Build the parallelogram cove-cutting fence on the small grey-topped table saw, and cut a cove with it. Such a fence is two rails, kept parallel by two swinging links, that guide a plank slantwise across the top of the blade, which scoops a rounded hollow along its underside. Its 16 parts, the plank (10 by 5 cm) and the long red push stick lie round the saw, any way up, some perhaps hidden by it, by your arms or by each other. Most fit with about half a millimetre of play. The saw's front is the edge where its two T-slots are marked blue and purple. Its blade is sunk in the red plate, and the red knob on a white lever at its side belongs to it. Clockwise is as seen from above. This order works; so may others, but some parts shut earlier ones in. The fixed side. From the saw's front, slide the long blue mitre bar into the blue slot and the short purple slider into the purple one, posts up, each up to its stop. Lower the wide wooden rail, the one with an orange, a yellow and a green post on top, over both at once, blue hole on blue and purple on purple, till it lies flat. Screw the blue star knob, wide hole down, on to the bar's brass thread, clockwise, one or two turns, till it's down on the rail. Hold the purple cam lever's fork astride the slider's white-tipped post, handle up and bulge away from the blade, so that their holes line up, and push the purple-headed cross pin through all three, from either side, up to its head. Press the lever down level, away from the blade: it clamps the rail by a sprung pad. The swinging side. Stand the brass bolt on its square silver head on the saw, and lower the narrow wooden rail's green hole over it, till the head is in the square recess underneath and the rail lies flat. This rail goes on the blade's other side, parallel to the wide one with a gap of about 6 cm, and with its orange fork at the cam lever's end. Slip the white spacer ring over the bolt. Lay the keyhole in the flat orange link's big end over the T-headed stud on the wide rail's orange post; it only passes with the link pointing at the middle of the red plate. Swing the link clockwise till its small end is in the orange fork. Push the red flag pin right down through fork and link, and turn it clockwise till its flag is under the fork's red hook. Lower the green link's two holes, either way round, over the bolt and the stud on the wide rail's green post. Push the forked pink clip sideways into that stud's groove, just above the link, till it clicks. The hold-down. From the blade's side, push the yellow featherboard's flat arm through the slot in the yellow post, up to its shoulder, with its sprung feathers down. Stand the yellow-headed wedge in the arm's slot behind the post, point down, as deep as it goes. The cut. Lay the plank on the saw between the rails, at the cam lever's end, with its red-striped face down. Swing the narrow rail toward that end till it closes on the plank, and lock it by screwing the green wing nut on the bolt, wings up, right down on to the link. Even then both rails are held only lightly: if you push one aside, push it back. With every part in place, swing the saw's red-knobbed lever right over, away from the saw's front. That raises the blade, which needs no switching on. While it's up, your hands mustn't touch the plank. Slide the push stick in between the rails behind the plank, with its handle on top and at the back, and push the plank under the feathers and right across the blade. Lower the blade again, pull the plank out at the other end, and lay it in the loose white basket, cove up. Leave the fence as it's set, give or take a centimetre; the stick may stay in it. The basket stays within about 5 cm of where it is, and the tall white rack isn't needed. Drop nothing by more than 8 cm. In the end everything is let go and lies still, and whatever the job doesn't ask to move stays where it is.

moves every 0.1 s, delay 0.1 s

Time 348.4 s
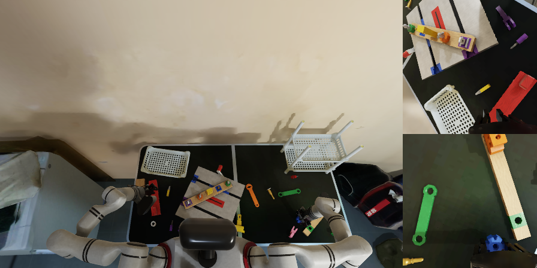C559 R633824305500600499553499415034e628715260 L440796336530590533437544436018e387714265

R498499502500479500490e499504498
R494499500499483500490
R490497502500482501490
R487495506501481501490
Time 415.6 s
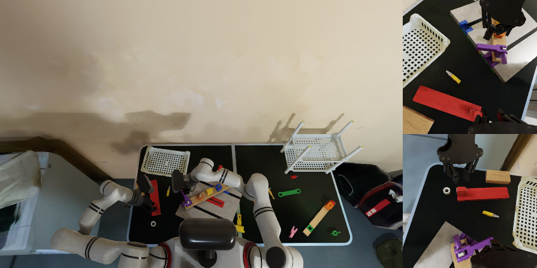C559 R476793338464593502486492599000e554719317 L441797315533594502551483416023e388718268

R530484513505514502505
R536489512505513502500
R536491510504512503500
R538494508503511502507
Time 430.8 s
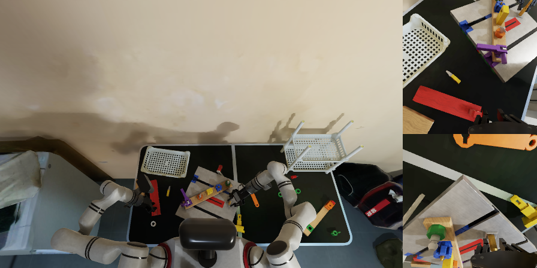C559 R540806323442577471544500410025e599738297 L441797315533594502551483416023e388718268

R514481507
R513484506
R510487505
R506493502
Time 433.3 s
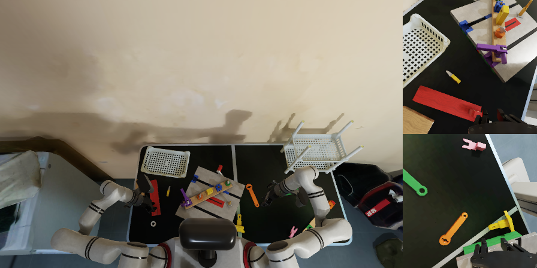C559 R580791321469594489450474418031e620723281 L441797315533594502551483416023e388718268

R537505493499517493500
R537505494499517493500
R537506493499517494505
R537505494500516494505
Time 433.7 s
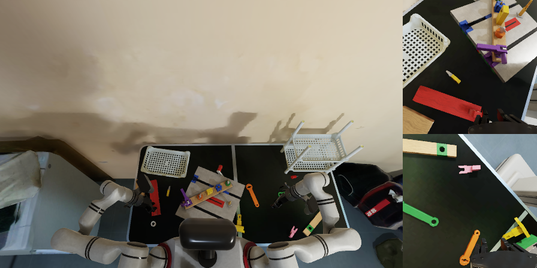C559 R594793319476597494429479433032e624721273 L441797315533594502551483416023e388718268

R538506492499517494505
R537507493500517494500
R537508493500516494500
R537508493500516494500
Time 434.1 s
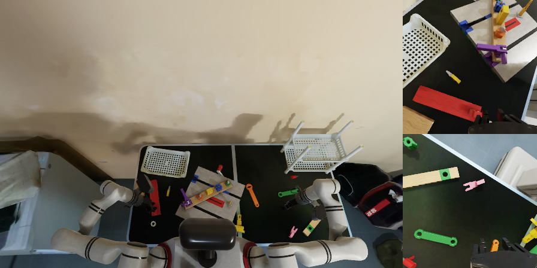C559 R609796317483599499414485451037e626719265 L441797315533594502551483416023e388718268

R537507493501517495500
R536508493501517495500
R537509492501518495505e499505486
R536509494502517495505
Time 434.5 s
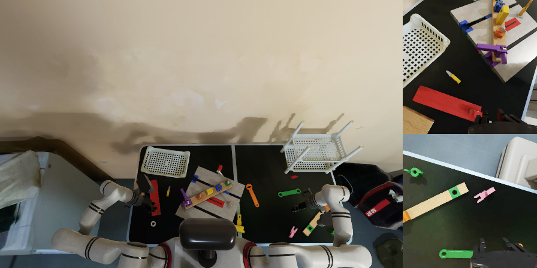C559 R623799315491600503404492473038e627719260 L441797315533594502551483416023e388718268

R535511492502518495500
R534511493502518496500
R534512493503519496500
R534512494504519496500
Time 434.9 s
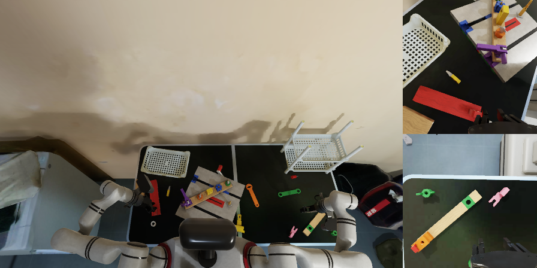C559 R638802313499600508400499498042e626721255 L441797315533594502551483416023e388718268

R532513493504519496500
R531512494504519496500
R528513495504519496500
R526513495505519496500
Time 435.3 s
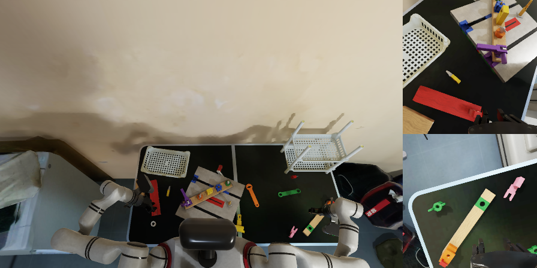C559 R651807311508599513403504525042e625724251 L441797315533594502551483416023e388718268

R523513496506518497500
R522514495506519497500
R518514497506519497500
R514513497506517498500
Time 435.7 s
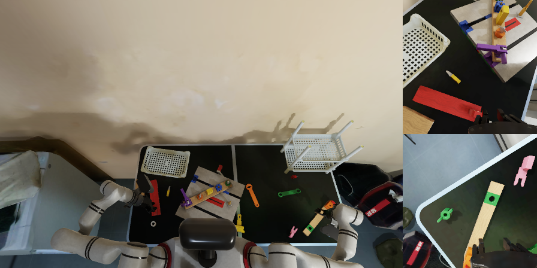C559 R660812310516597518414505551042e623728248 L441797315533594502551483416023e388718268

R508508498504510499500
R506508499504510499500
R506509500505513498500
R504509499504511499500
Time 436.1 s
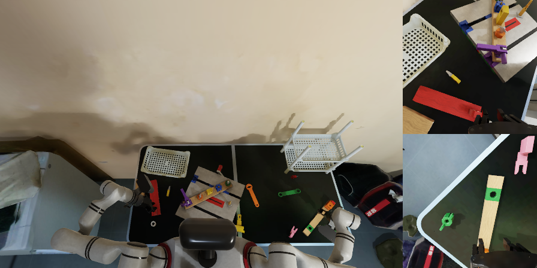C559 R664815310521595521424503564042e621731246 L441797315533594502551483416023e388718268

R502508500503506499500
R502508500502503499500
R501509500
R501508500500502500500
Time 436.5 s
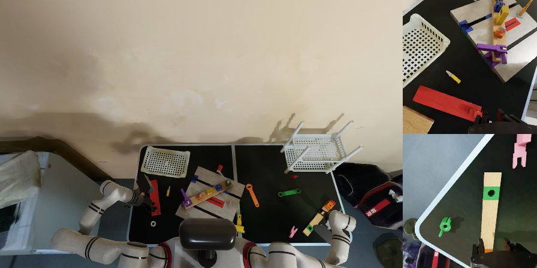C559 R665818311525594523431501572042e619734244 L441797315533594502551483416023e388718268

R501507501501502500500
R500505502
R500503500
hold
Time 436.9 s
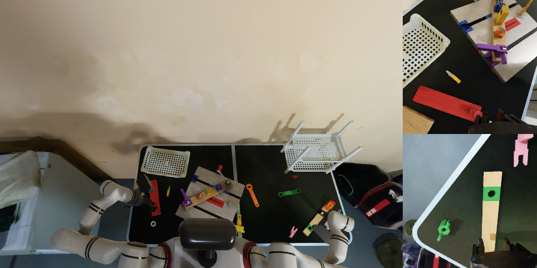C559 R665820311526594523432500574042e618736245 L441797315533594502551483416023e388718268

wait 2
R502507502
R504513504
R502511504
R501509504
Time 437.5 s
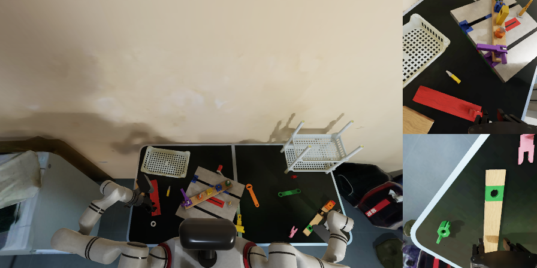C559 R667824311526594523433500574042e618737247 L441797315533594502551483416023e388718268

R502509503
R501509502
R501506502
R501506502
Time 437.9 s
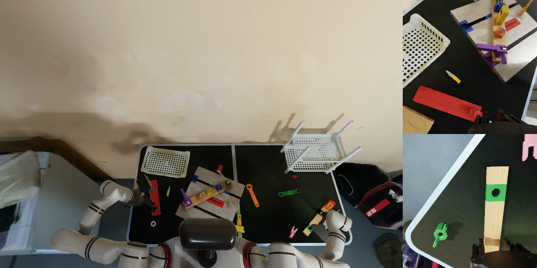C559 R667827312526594523433500574042e617738249 L441797315533594502551483416023e388718268

R501506502
R501507503
R502507502
R501504502
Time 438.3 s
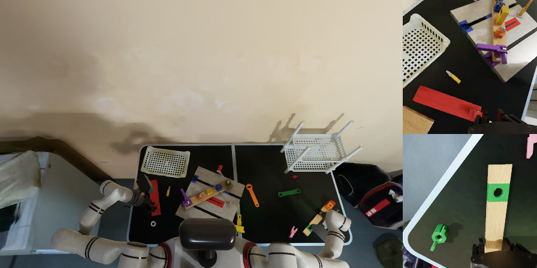C559 R668830313526594523433500574042e617739250 L441797315533594502551483416023e388718268

R499501501500501501460
R499500501500500501460
R499500500500500500469
R499500500500500500469
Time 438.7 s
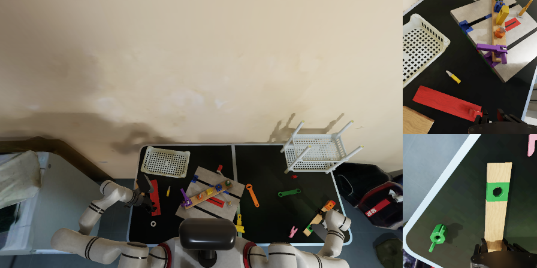C559 R668830313525594523433500574032e617739251 L441797315533594502551483416023e388718268

R499500500499500500469
hold
hold
hold
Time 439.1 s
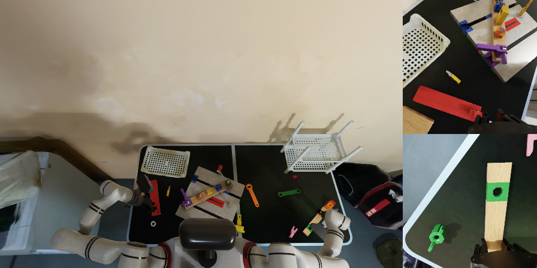C559 R668830313526594523433500574032e617739252 L441797315533594502551483416023e388718268

hold
R500490499
R500479499
R501474500498494500490
R499477499496487500490
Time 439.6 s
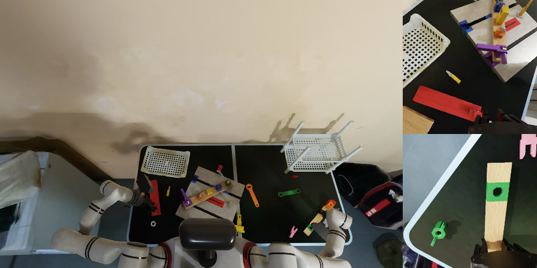C559 R667826313524594522431501573032e618737251 L441797315533594502551483416023e388718268

R495478500495484499490
R491479501494483499490
R485480500494482500490
R482479501494482500490
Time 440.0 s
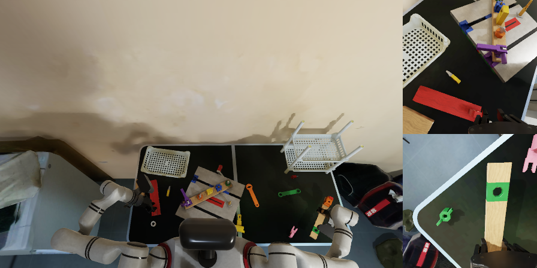C559 R664817313520596519416506555032e621731250 L441797315533594502551483416023e388718268

R478479501495483500490
R475480499495483500490
R472481499495483501490
R472482499495483501490
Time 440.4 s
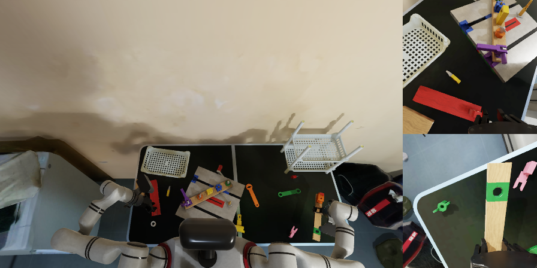C559 R654809313515597517405509531032e624726249 L441797315533594502551483416023e388718268

R471482500496484501490
R470483500496485501490
R469484500496485501490
R469485501497486501490
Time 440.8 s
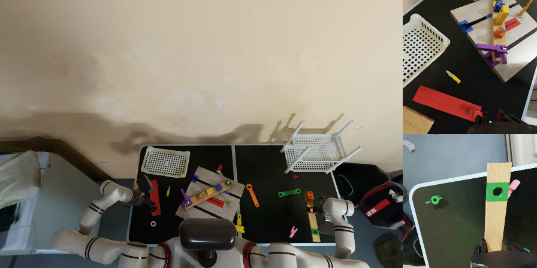C559 R641803312510599513401509509032e625722249 L441797315533594502551483416023e388718268

R468486502497486501490
R468486501497486501490
R468486502498486501490
R468487502498487501490
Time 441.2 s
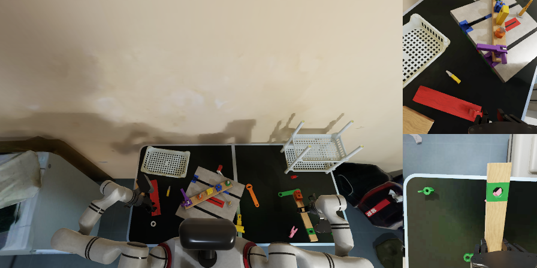C559 R628797312506599510401507489032e626719251 L441797315533594502551483416023e388718268

R467488502498487501490
R466488502499487501490
R466488501499487501490
R467489501498487502490
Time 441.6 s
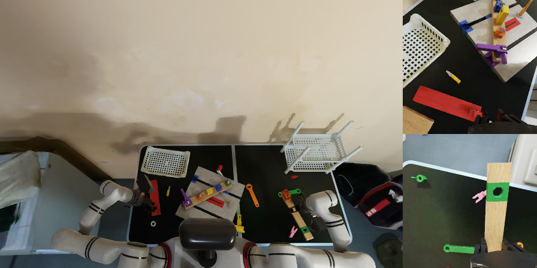C559 R615793312503600508404505471032e627718255 L441797315533594502551483416023e388718268

R467489502498487502490
R466490503499487502490
R465490502499487502490
R465490502499487502490
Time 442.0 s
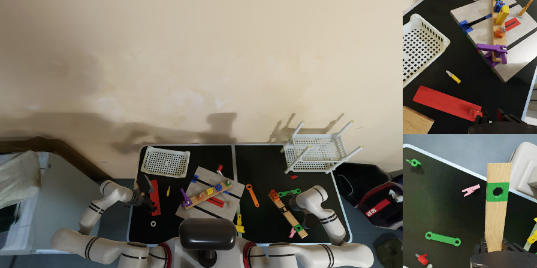C559 R601789312499600505411502454032e627717262 L441797315533594502551483416023e388718268

R465491502499487502490
R465492502500487502490
R464492502500487502490
R463492501499487502490
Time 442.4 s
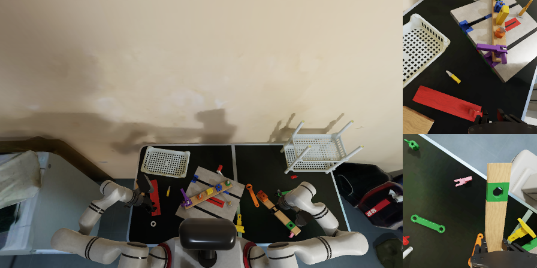C559 R588785312496600503420499440032e625716272 L441797315533594502551483416023e388718268

R463493502499487503490
R463493502500486503490
R463493501500486503490
R463494501500486503490
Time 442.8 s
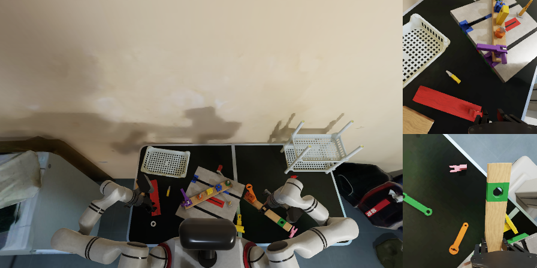C559 R574783312493600501432496427032e621717283 L441797315533594502551483416023e388718268

R463495501500486503490
R463495501500486504490
R462495501500486504490
R462496501500486504490e480497526
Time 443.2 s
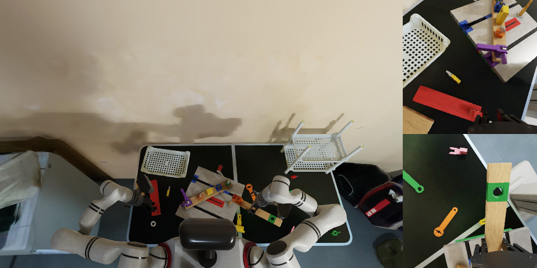C559 R560781311489599498448493415032e614717294 L441797315533594502551483416023e388718268

R462497501500485504490e479498525
R462497502501485504490
R461498501501484505490
R461499501501483505490
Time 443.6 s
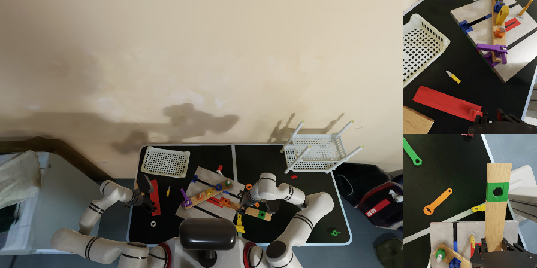C559 R546780311485599495467491406032e605717303 L441797315533594502551483416023e388718268

R461500501501483505490
R461501500501483506490
R463503500501482506490
R466505500501482506490
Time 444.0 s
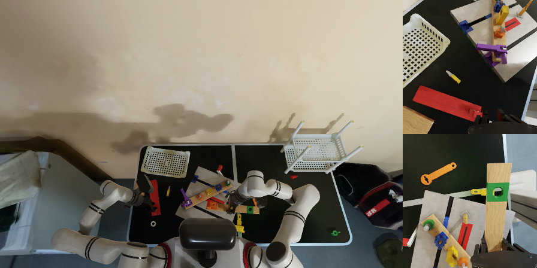C559 R531780311480598492492490401032e596719309 L441797315533594502551483416023e388718268

R469506500502482507490
R472507500502483507490
R477509500502483507490
R480511500502482507490
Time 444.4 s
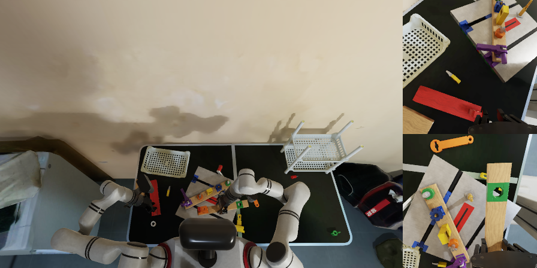C559 R521783311475596489519493402032e590723311 L441797315533594502551483416023e388718268

R488507499501490504490
R492508499501492504490
R493510499502488505490
R494510499501490504490
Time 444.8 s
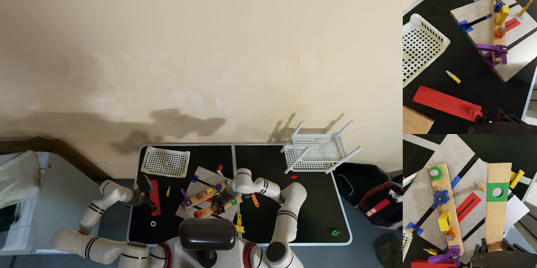C559 R516787311471595486538498407032e588726311 L441797315533594502551483416023e388718268

R495508500500496503490
R497507500
R498507500500499501490
R498507500
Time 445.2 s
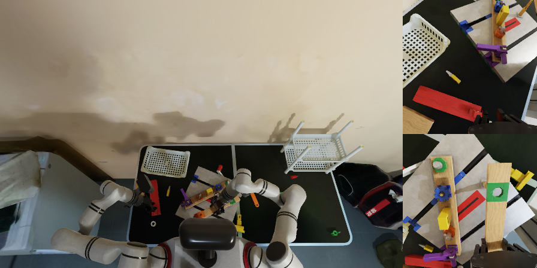C559 R516791311470594485544499410032e589728309 L441797315533594502551483416023e388718268

R497507500
R498505499
R498502499
R498500500
